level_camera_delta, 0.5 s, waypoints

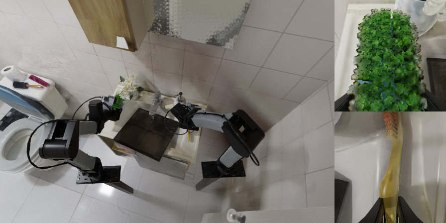R 120 929 424, 14 91 38, 97 -6 -22, 15. L -300 914 514, 25 62 75, 95 -3 -30, 59. Camera 965, -1 88 47, 100 1 0

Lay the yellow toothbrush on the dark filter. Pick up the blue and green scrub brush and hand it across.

R498488501501500501485 L499504492494500500459
